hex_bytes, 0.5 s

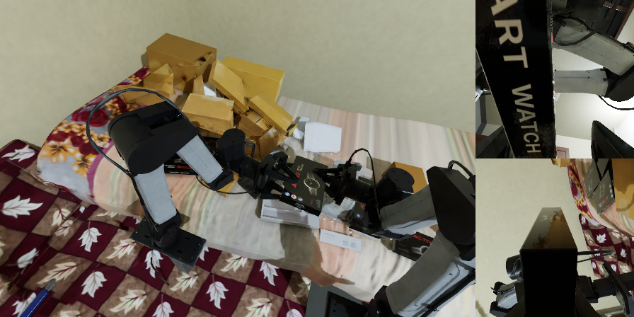R 233 516 371, -87 1 49, -12 96 -25, 20. L 138 477 299, 84 -1 -54, 13 -97 22, 57. Camera 755, 1 77 64, 100 -1 0

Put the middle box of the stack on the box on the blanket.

81E80059282D8D27D2FFF85482169F7B98DA7ED52D
